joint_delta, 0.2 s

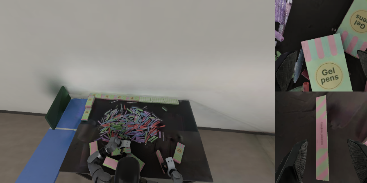R joints 38 -49 -43 -45 51 53 26, 180 -251 101, 66 25 -71, 35 -94 1, 53. L joints -51 48 -39 -15 -5 49 -71, 264 54 74, 1 -52 -85, -100 1 -2, 81. Camera -57 -27 1113, 69 3 -73, 8 -100 3

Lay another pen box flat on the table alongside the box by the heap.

R500500500500500500500499 L585555600421457568546501
